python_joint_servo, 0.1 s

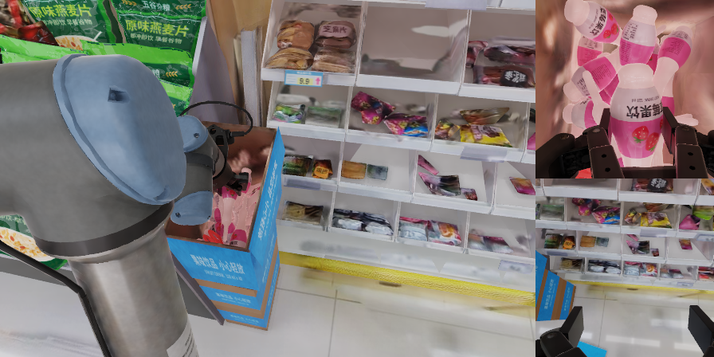R joints -71 -53 -111 -78 82 15, 369 -332 576, 49 2 -87, 2 -100 -1, 88. L joints -79 -119 -127 -14 83 6, 530 214 81, 19 -9 -98, 6 -99 11, 43. Camera 69 3 900, 52 12 -84, 13 -99 -6
right.servo_j([-1.245, -0.925, -1.938, -1.354, 1.439, 0.260])
right.gripper.move(0.088)
left.servo_j([-1.377, -2.083, -2.214, -0.248, 1.447, 0.098])
left.gripper.move(0.043)

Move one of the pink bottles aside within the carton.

left.servo_j([-1.358, -2.134, -2.154, -0.256, 1.315, 0.004])
left.gripper.move(0.003)
